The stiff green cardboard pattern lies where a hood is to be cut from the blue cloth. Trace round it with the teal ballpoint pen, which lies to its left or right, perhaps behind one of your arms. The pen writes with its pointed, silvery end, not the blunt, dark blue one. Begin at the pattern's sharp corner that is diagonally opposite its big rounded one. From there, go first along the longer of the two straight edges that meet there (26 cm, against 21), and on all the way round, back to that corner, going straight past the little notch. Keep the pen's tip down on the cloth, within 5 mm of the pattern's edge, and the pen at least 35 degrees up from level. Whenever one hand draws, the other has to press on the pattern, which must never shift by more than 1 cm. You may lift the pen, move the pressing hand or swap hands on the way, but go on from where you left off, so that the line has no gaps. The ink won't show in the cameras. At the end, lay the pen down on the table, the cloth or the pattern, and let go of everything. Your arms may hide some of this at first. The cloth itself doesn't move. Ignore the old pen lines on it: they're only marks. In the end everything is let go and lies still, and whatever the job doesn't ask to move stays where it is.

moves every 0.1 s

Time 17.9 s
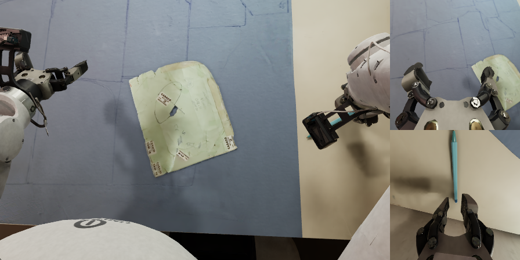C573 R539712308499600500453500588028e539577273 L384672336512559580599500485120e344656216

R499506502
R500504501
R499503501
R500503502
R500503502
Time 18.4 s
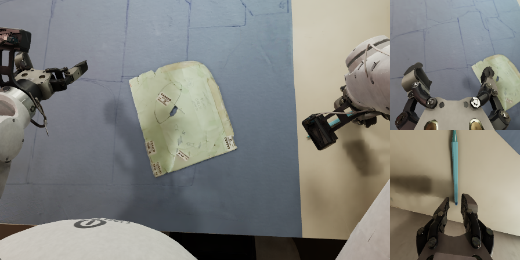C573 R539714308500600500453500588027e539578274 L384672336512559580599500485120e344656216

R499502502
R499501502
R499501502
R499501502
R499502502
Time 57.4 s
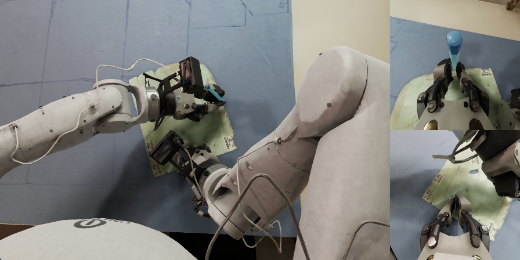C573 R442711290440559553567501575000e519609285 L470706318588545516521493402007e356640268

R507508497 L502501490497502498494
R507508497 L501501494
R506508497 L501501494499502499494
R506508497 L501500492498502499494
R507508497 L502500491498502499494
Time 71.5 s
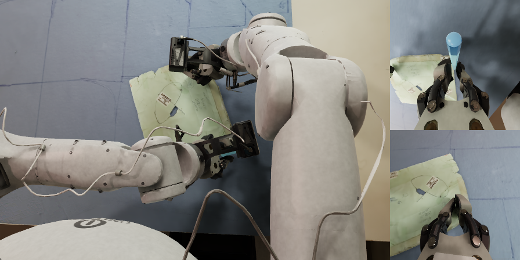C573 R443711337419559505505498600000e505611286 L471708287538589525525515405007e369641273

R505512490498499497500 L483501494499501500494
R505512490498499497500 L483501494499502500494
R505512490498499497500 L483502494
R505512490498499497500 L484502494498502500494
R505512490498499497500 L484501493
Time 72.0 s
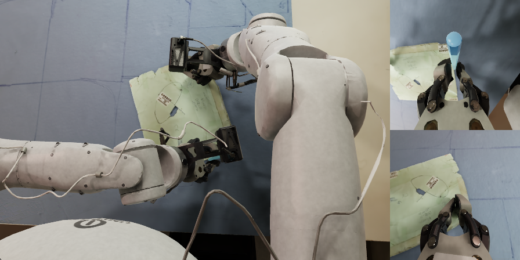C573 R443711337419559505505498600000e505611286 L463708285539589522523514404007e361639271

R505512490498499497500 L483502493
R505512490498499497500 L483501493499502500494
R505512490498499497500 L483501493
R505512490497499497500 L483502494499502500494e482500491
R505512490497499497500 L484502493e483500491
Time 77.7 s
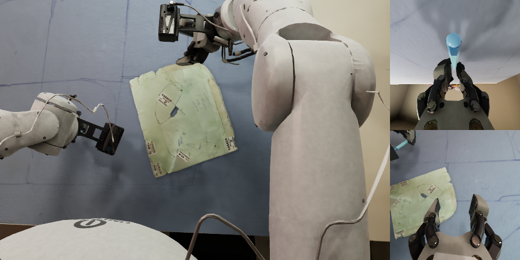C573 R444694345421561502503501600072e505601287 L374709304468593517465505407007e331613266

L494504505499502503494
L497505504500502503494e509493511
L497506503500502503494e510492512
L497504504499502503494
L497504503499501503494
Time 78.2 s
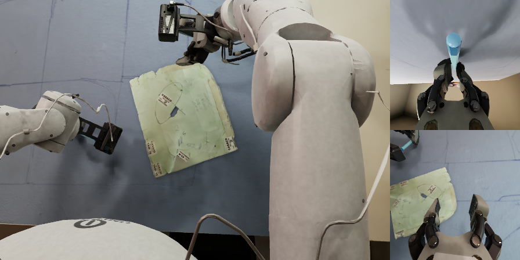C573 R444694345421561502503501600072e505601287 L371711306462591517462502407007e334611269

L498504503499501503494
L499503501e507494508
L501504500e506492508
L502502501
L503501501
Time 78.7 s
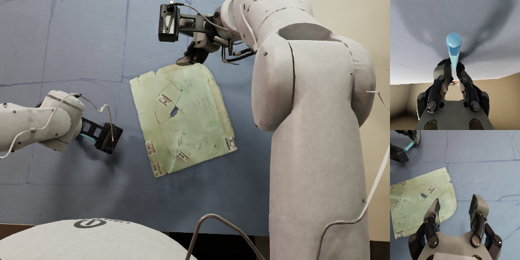C573 R444694345421561502503501600072e505601287 L370713306460590516462500408007e336609272

L503501500
L503500500
L503500500
L503500500
L502500500
hold
L501500500500501500521
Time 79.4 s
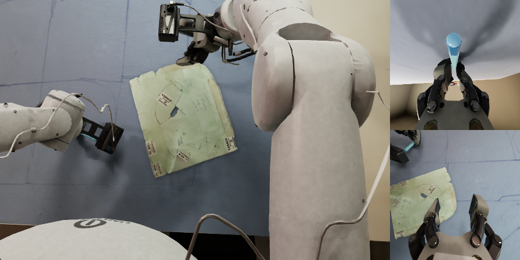C573 R444694345421561502503501600072e505601287 L370713306461590516461500408008e337609272

L501500500500501500521
L501500500500500500517
hold
hold
hold
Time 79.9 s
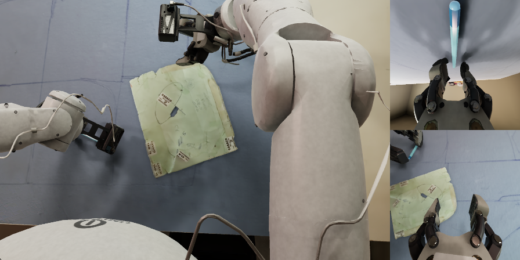C573 R444694345421561502503501600072e505601287 L371713306461590516461500408026e336609272

hold
L499487500501500500510
L500475500500500500510
L501458501500500499540
L501448502501501499538
L501465503501501499526e494473498
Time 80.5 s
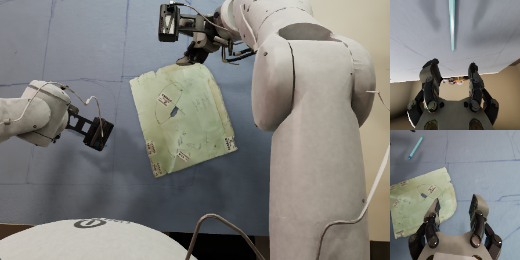C573 R444694345421561502503501600072e505601287 L371697306461591516461500408067e332602270

L501488502501500500508e501485502
hold
hold
hold
hold
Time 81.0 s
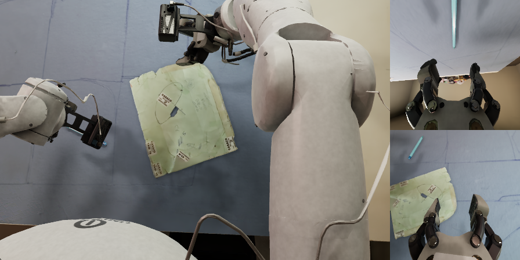C573 R444694345421561502503501600072e505601287 L371696306461590517461500408071e333599270

hold
hold
hold
hold
hold
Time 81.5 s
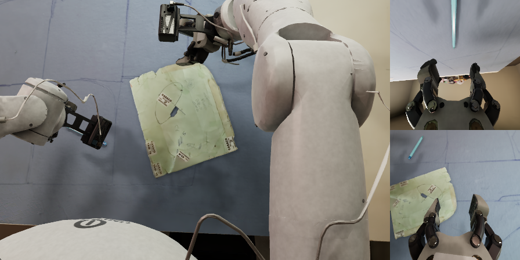C573 R444694345421561502503501600072e505601287 L371696306461590517461500408071e333599270

hold
hold
hold
hold
hold
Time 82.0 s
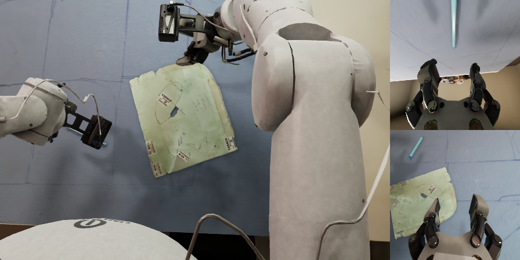C573 R444694345421561502503501600072e505601287 L371696306461590517461500408071e333599270

done
